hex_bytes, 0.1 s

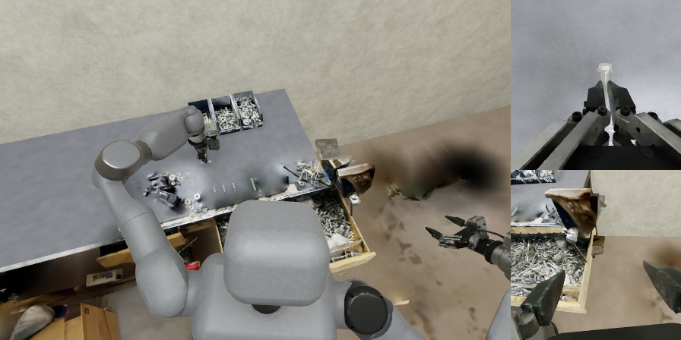R 621 948 387, -37 59 71, 89 0 46, 88. L -191 1131 736, 7 99 7, 18 6 -98, 7. Camera 1181, 2 85 52, 100 -2 0

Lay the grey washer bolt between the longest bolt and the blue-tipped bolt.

80080080080080080000084984A7FB8177FB71BFFF
